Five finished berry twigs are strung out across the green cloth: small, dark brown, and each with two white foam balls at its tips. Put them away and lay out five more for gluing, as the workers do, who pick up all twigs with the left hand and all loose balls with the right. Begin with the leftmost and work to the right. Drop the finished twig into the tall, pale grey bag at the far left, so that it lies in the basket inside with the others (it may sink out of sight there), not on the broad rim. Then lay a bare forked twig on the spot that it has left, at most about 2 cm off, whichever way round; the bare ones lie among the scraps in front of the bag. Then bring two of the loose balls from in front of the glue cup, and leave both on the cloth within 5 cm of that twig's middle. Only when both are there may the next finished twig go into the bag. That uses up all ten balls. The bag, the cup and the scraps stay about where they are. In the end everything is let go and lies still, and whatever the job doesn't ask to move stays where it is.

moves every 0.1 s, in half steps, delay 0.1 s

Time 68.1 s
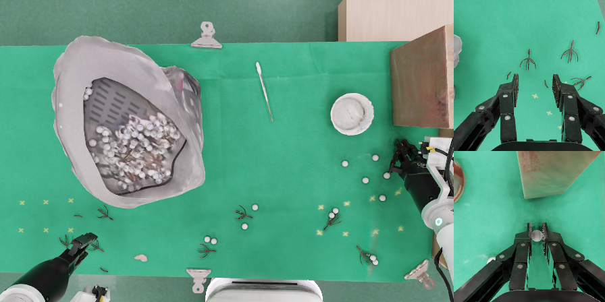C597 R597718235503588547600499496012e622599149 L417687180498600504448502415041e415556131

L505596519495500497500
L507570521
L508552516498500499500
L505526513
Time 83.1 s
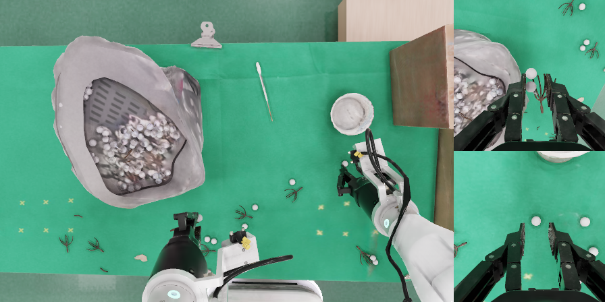C597 R565708221496598520597499523029e600588164 L480659201495600509516509402023e449541160

hold
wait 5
R499522502
R500544506
R494552501
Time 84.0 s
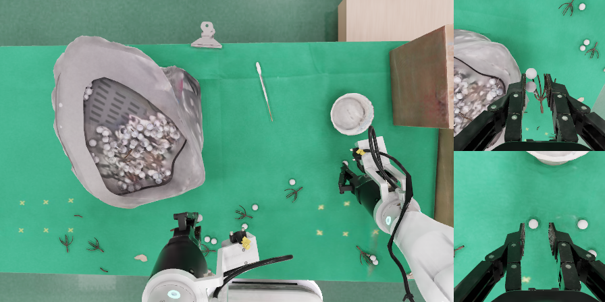C597 R566710222496598520598499522029e599589163 L480659201495600509516509402023e449541160

R489546499
R489532497
R491524496
R491512498500498500478
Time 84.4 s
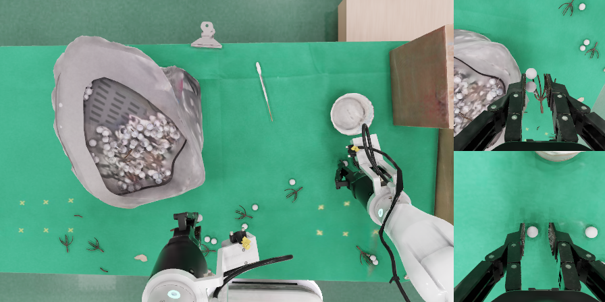C597 R566718223497598520598499522029e595593162 L480659201495600509516509402023e449541160

R493506498500498500478
R493500498500498500485
R495496497500498500495
R497498497500500500495
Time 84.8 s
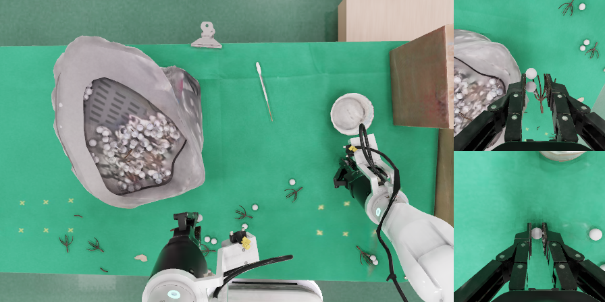C597 R565718222496598520597499523012e594594162 L480659201495600509516509402023e449541160

R504500499500500500495
R504500499
hold
hold
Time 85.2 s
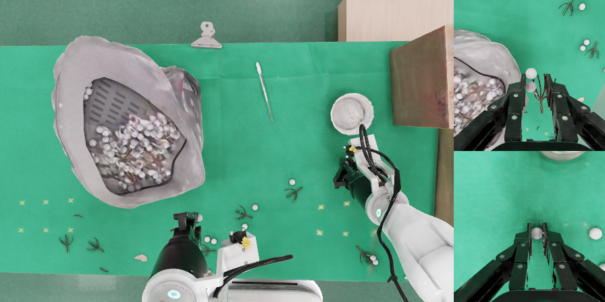C597 R565718222496598520597499523012e594593162 L480659201495600509516509402023e449541160

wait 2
R495484495500498498490
R492466492500494498490
R474452478499468494490
R463450460497446488490
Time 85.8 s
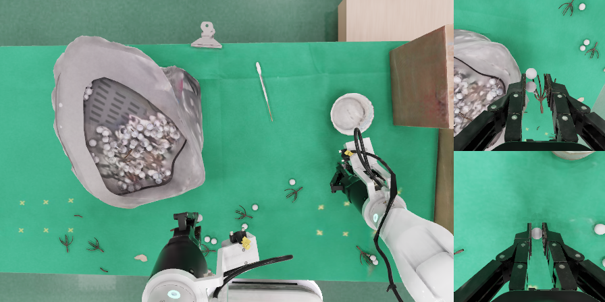C597 R562714220496598519596499528012e595591163 L480659201495600509516509402023e449541160

R448462449495432489490
R444476448495428489490
R441494447495428489490
R436502444494426491490
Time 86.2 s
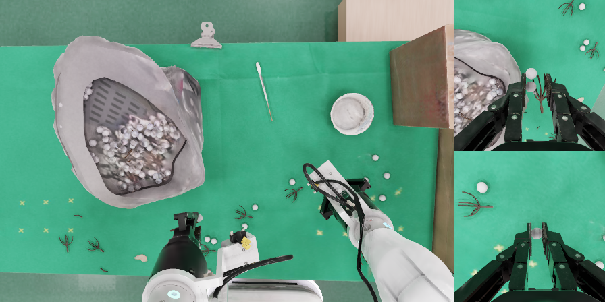C597 R553708210496599514572493570012e594587165 L480659201495600509516509402023e449541160

R439520445494430493490
R444536448494436493490
R461546460495458495490
R471544474498478499490
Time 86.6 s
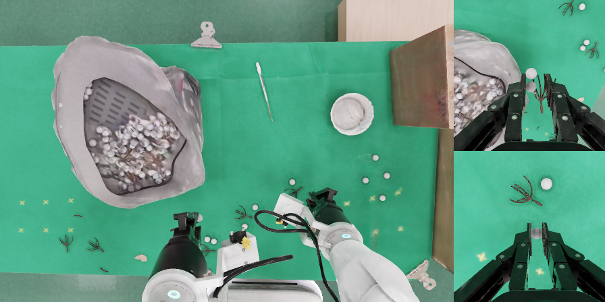C597 R543712201496600508531493595012e586589164 L480659201495600509516509402023e449541160

R487534491500490500490
R495526495
R498514500500500500514
R498510499500500500511
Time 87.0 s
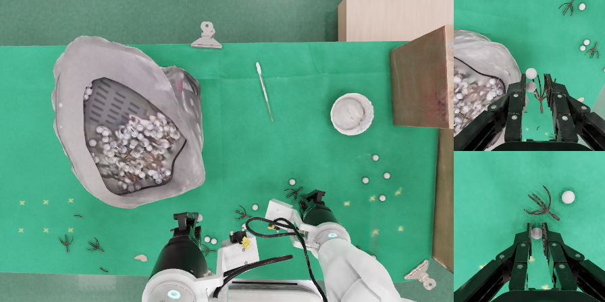C597 R541718198496600507525494597013e582592163 L480659201495600509516509402023e449541160

R496504499500500500509
hold
hold
hold
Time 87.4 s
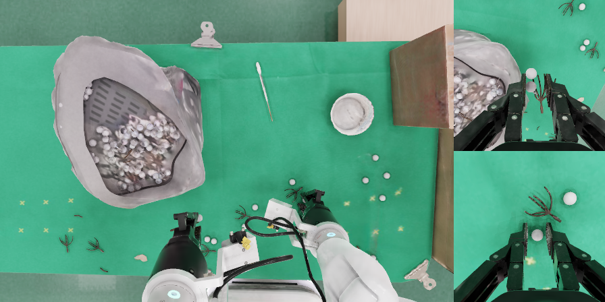C597 R540719198496600507525494597022e582592163 L480659201495600509516509402023e448541160

hold
R507486502 L487494516502504501490
R511470503500502500500 L475490531504506501490
R543456516500524502500 L452484557507508504490
R570452526500542502500 L440480573510512506490
R597462533502558501500 L427478588515516509490
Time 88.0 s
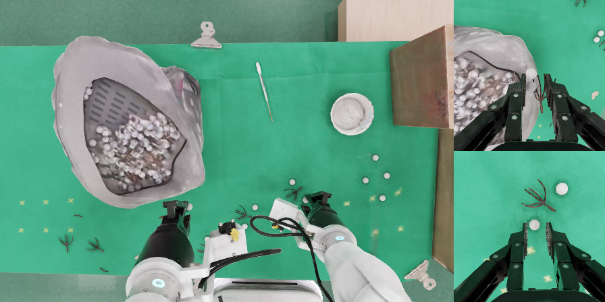C597 R544713199496600507535494594022e587589164 L474657209494599512509513401023e447541159

R599470533503568503500 L419480597517520512490
R598482531501570504506 L416486601518522514490
R597486532501570504506 L416492599516522515490
R594492530503572505505 L425498587513516511490
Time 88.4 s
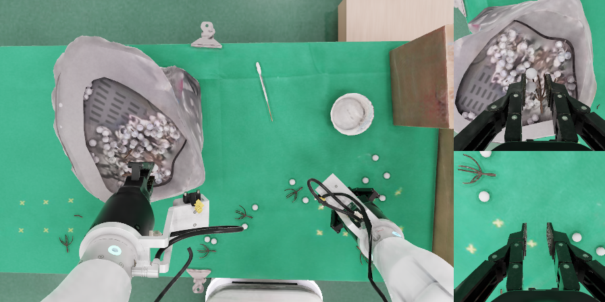C597 R562708205498599510574495567025e601586164 L459653229489596525491524403023e446542159

R596494530503572505500 L435504576510512508490
R600498531503566505500 L454510555505508505490
R600502531501562506500 L471510540505504503490
R582506525501544504500 L493508520502502501520
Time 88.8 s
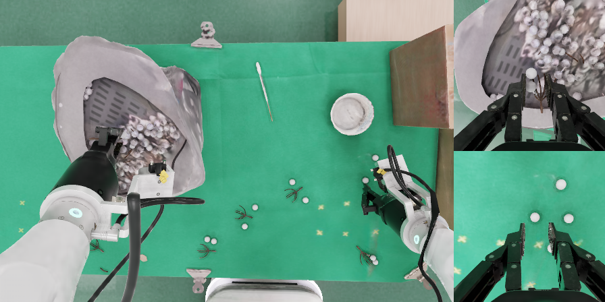C597 R580707211499599512597498524028e611586161 L446653242486594532482529406023e446546160

R558506517500528502500 L500506506500500500520
R522504507500512502500 L502504501500500500517
R509500502 L502502500500500500505
hold
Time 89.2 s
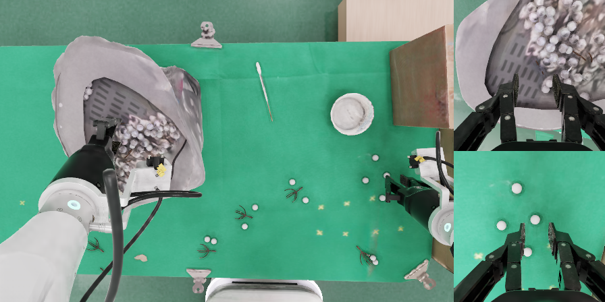C597 R590708214500599513600499507028e615586160 L446654244486594532482530406041e447547161

hold
hold
hold
hold
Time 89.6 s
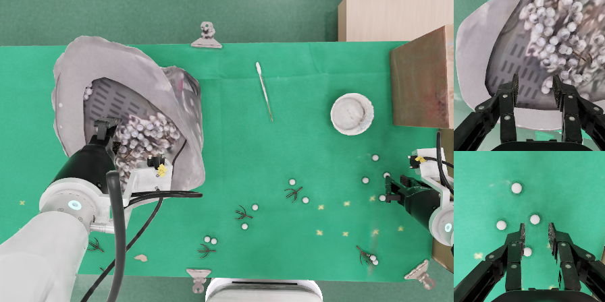C597 R590708214500599513600499507028e615587159 L446654244486594532482530406041e446547160

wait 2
R499522504 L497496478
R500544506 L493492456498502500500
R498550500 L480496429496504499500
R494544500 L474504412494504500500
R494532500 L466514387490506500500
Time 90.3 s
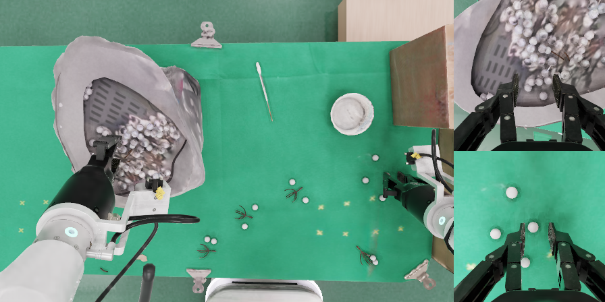C597 R591715215500599513600499506028e612590159 L445654234487594531480528406041e438545155

R493524498 L465516375489510499500
R494512500500498500478 L453520361483510496500
R496506501500500500478 L446520357475510492500
R496498501500500500485 L442522360475510490500
